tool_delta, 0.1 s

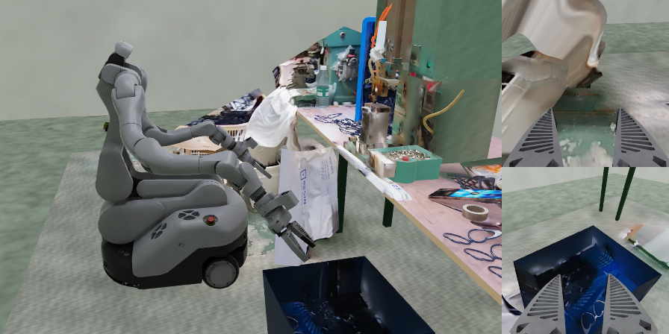R 191 789 1340, 66 71 -26, -37 0 -93, 86. L 85 857 2267, 74 66 16, 19 2 -98, 119. Base. Camera 1246, 0 34 94, 100 0 0

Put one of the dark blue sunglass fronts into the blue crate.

done
